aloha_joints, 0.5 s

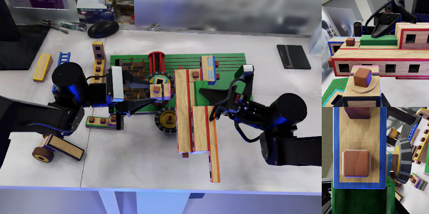R joints 7 111 50 77 -66 80, 394 -88 184, 27 96 10, 39 -2 -92, 52. L joints -16 114 58 66 67 16, 395 30 176, 13 -99 5, -92 -14 -38, 31. Camera -10 8 700, 57 0 -82, 7 -100 5
[-0.277, 1.998, 1.017, 1.154, 1.169, 0.271, 0.35, 0.127, 1.943, 0.864, 1.347, -1.147, 1.397, 0.59]

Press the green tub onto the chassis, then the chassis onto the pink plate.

[-0.279, 1.963, 1.005, 1.113, 1.177, 0.297, 0.00, 0.131, 1.945, 0.868, 1.344, -1.153, 1.398, 0.13]
